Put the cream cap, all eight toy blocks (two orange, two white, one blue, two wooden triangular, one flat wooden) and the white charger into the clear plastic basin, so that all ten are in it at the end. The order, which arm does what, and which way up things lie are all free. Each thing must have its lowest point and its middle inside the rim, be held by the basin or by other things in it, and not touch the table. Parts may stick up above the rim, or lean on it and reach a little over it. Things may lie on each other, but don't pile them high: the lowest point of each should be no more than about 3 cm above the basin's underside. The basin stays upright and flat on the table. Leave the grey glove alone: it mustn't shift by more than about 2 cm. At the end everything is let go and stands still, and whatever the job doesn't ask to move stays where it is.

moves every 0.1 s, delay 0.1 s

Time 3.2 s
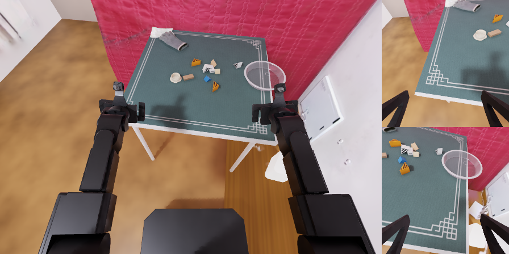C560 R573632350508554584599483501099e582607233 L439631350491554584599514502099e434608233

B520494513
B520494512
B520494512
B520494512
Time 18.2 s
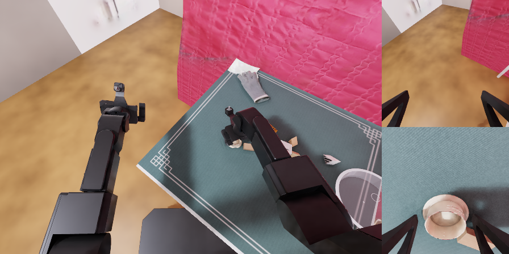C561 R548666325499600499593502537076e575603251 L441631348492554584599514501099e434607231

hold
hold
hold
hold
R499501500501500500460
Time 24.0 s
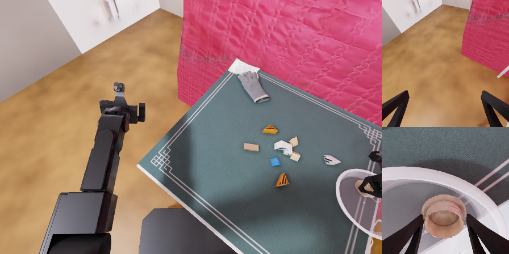C561 R665664275500600501599500516060e636563227 L441631348492554584599514501099e434607231

R498493499
R499483499
R490469505501495500500
R488456511502492499500
R466460524503485499493
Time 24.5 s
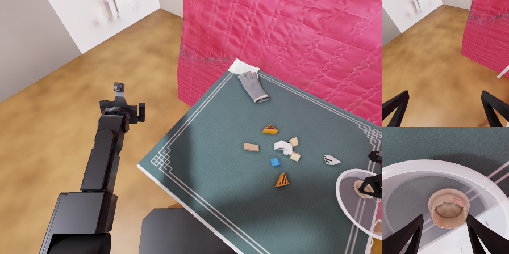C561 R660659274498600497598502518060e637561223 L441631348492554584599514501099e434607231

R446471533503481499493
R430484536503476502500
R427493533503474502500
R426499533502474502500
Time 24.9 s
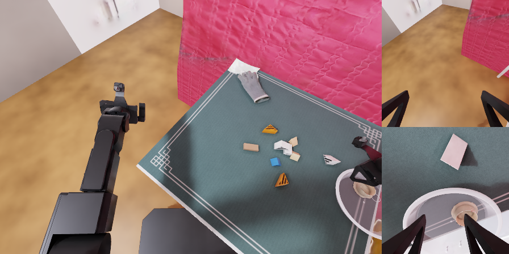C561 R643649284501600498591500542054e639558221 L441631348492554584599514501099e434607231

R425498534502473503500
R429497535502473502500
R431497533502472501500
R429497532502473502500
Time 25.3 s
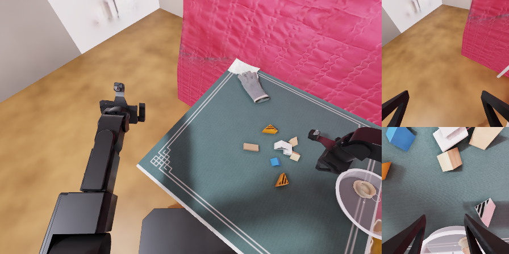C561 R615649296500600498568501573054e633567231 L441631348492554584599514501099e434607231

R430497531501474502500
R432498531501476501500
R433499532502478501500
R437503529501482501500
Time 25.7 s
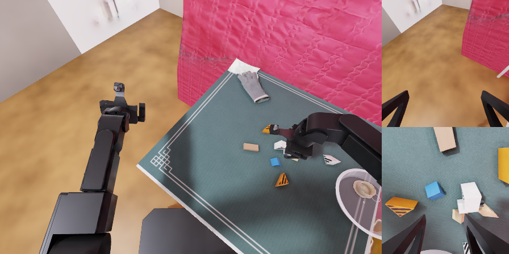C561 R588649308499600499537501593054e624575246 L441631348492554584599514501099e434607231

R442507526500485500500
R459517519500490500500
R473525512499495500500
R494527502
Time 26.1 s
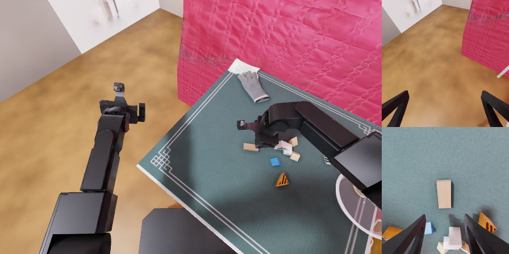C561 R565652318498600501517499599054e611581260 L441631348492554584599514501099e434607231

R503524499
R506513500
R504505500
hold
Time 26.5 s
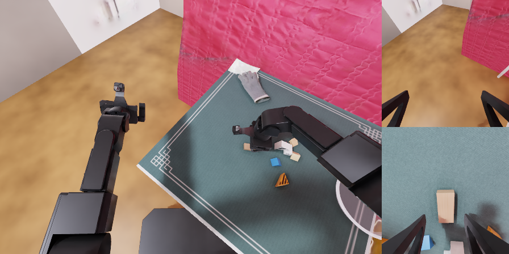C561 R565660317500600499516501599054e607583262 L441631348492554584599514501099e434607231

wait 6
R500507500
R500513500
R500515499
R501514499
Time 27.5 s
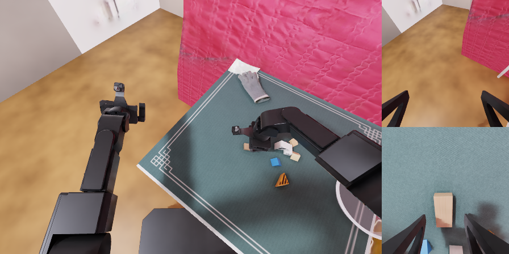C561 R565662318499600499516501599054e606583263 L441631348492554584599514501099e434607231

R502510500
R502507499
R501504500
R500502500
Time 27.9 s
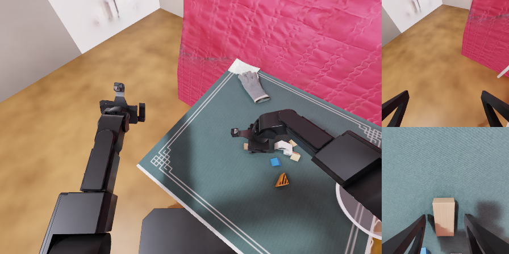C561 R565666317499600499517501599054e605584264 L441631348492554584599514501099e434607231

hold
hold
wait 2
R501501500501500500460
R501501500501500500460
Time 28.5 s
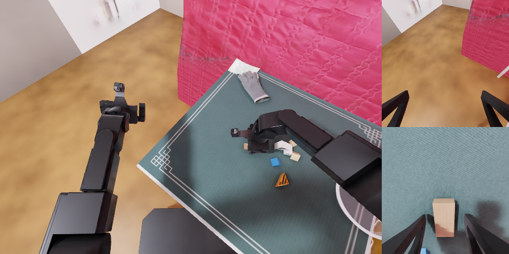C561 R565666318499600499517501599046e604584264 L441631348492554584599514501099e434607231

R500501499500500500475
R501502498500500500489
R500501498500500500489
R501501498500500500489
R501491500
R501482499500502500490
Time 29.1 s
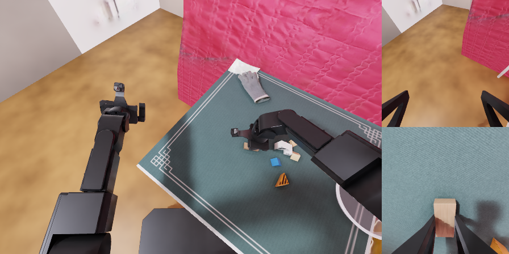C561 R565666318500600499517501599025e605584263 L441631348492554584599514501099e434607231

R509468494501507501490
R522460489501512500490
R543466477502518499490
R552473469503523500490
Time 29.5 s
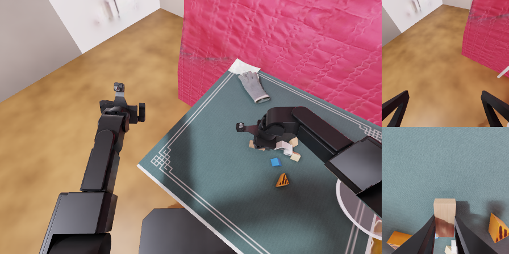C561 R569654314500600498530502595025e612583255 L441631348492554584599514501099e434607231

R560485459501528500490
R560492458501530500490
R558495460500531500490e531476448
R557496461500532499490e528472453
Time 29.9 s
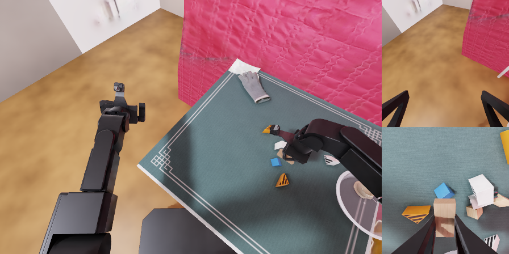C561 R591649299499600499567502574025e625577233 L441631348492554584599514501099e434607231

R562496462500531497490
R559497461501532499490
R560498459500531499490
R562498459500529499490
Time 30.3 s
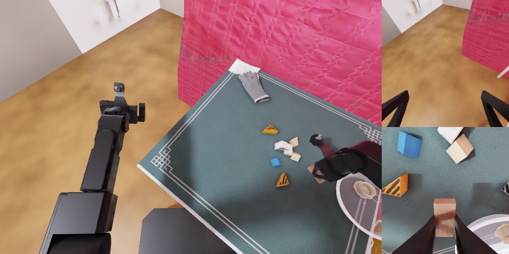C561 R614649283499600499594502534025e634567215 L441631348492554584599514501099e434607231

R563500463500525498490
R563504462499522498490
R550513470499516498490
R540521477498510497490
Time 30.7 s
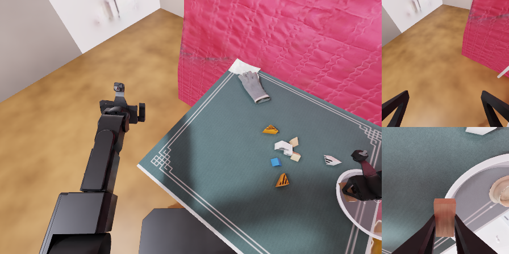C561 R634650268498600501600502503025e636560203 L441631348492554584599514501099e434607231

R522522489499506499490
R511522497499504499490
R501515500
R499508499
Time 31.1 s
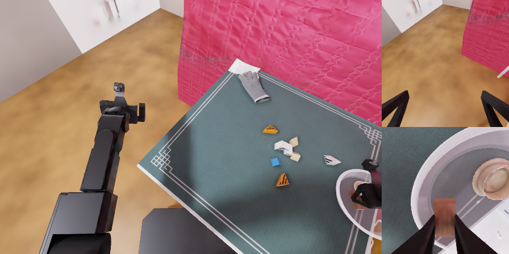C561 R642657265500600500600500496025e636561203 L441631348492554584599514501099e434607231

R502503498
R502502499
R502502499
R502502499
R502502499
hold
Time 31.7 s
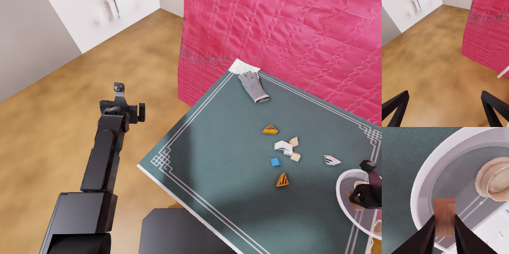C561 R642658264500600499600500496025e635562203 L441631348492554584599514501099e434607231

hold
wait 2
R499507501
R499513501
R498516499
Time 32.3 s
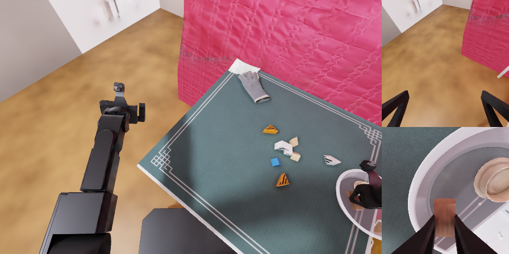C561 R642659265501600500600499496025e635563203 L441631348492554584599514501099e434607231

R499516497
R501512498
R500509499
R500505500500500501514
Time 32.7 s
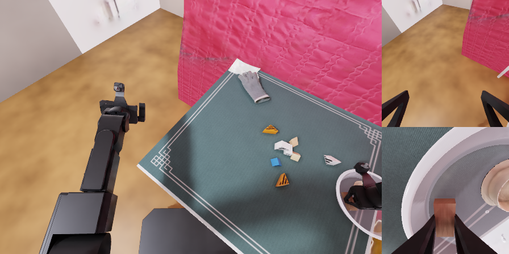C561 R642664265500600500600500495025e633566205 L441631348492554584599514501099e434607231

R499503499500500501514
R500502500500500500511
hold
hold
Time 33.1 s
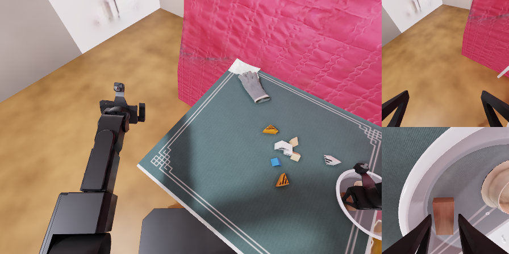C561 R642665264500600500600500496037e633566205 L441631348492554584599514501099e434607231

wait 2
R500492500
R500483500
R495468506501495500500
R495456512501491499500
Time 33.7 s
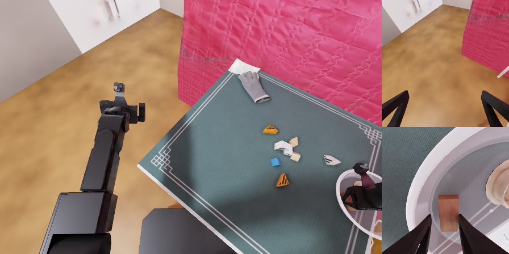C561 R640662264498600499600502496037e634565205 L441631348492554584599514501099e434607231

R482459533502481499509
R467469547503473499509
R459482553503468500505
R460489548502467501500
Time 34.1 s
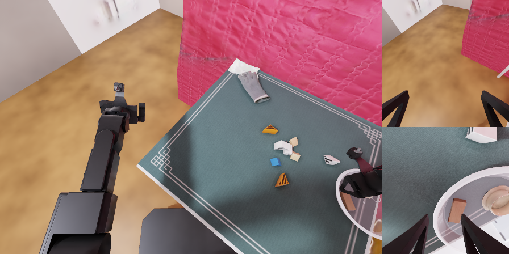C561 R631650275499600499597501523046e637561210 L441631348492554584599514501099e434607231

R468494543501468499500
R470498540501469499500
R468502539500471500500
R465504539499471500500
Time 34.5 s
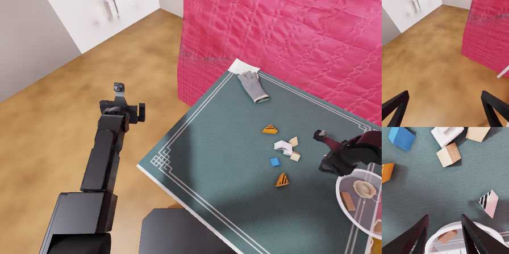C561 R617647293499600500574500567046e635564227 L441631348492554584599514501099e434607231

R464503542500472500500
R465503544500474500500
R470505537500480500500
R474508531500487500500
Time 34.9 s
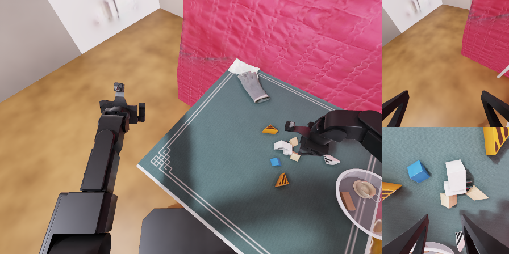C561 R602648310499600500541500591046e628570245 L441631348492554584599514501099e434607231

R485511518499492500500
R490512512499496500500
R499508504
R501504500
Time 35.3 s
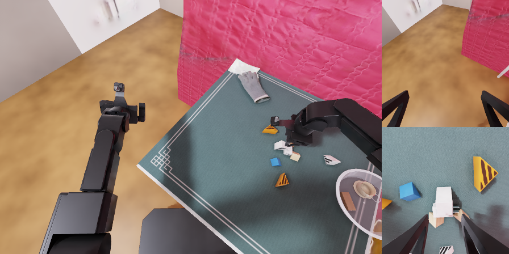C561 R595651318499600500530500595046e622572255 L441631348492554584599514501099e434607231

R502502499
R502501499
R502501499
R501501499
R502501499
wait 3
R500507499500497499500
R499512499500494499500
R498513499499496500500
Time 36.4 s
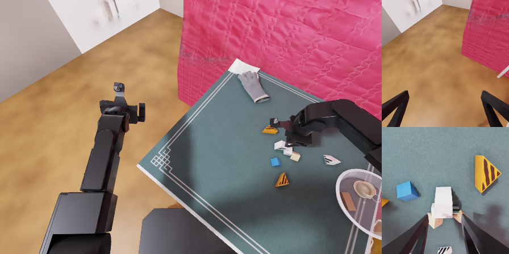C561 R596653318500600500527499596046e622572256 L441631348492554584599514501099e434607231

R497511502
R496507503
R497503502
R497501503
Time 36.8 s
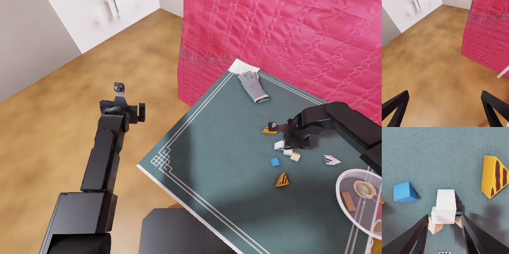C561 R596656317501600499524500597046e621573257 L441631348492554584599514501099e434607231

R497500503
R497501503
R497501502
R498501502
R498501501
hold
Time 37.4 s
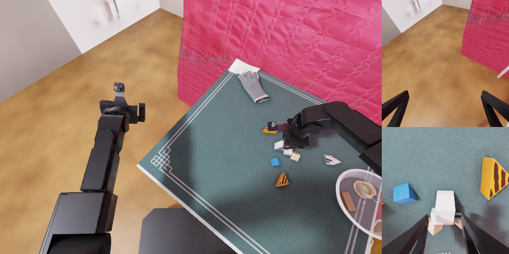C561 R596656318500600500524500597046e621573258 L441631348492554584599514501099e434607231

hold
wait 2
R501507500
R502514500500503500500
R501518498499503500500
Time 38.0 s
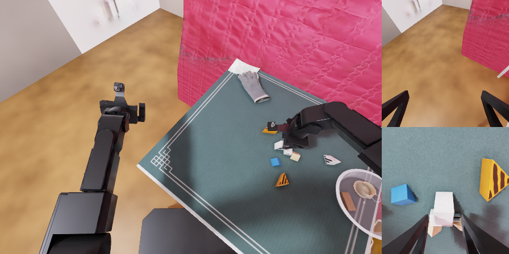C561 R596658318500600500525500597046e620573258 L441631348492554584599514501099e434607231

R501518497
R501514497
R502509500
R501504501
